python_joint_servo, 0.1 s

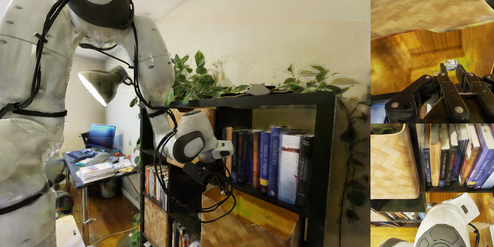R joints -22 11 2 -146 -7 186 5, 540 -176 352, 45 -14 -88, 30 95 0, 21. Camera 16 -450 653, 72 69 -7, 69 -73 2
arm.servo_j([-0.387, 0.185, 0.043, -2.553, -0.130, 3.252, 0.087])
arm.gripper.move(0.021)

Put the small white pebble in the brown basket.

arm.servo_j([-0.377, 0.184, 0.033, -2.554, -0.129, 3.250, 0.089])
arm.gripper.move(0.006)
